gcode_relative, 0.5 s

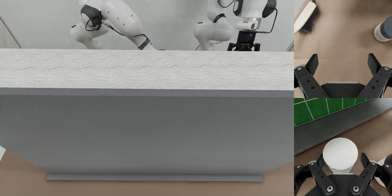R 568 10 99, 66 -43 -61, -53 -84 1, 87. L 371 449 274, 47 0 -88, 0 -100 0, 88. Camera 1055 -30 879, -60 0 -80, -1 100 1

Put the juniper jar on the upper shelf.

T1 G91 G1 X3.1 Y-2.4 Z-3.0 A0.0 B0.0 C0.0 S87.6
